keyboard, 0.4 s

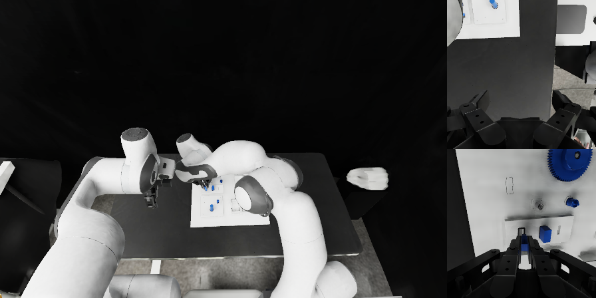R -74 1042 640, 25 96 -13, 97 -24 6, 9. L -234 786 438, -1 100 -2, 1 -2 -100, 85. Camera 1093, 2 76 65, 100 -2 0

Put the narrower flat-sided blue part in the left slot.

R> a3 f6 w5 x9
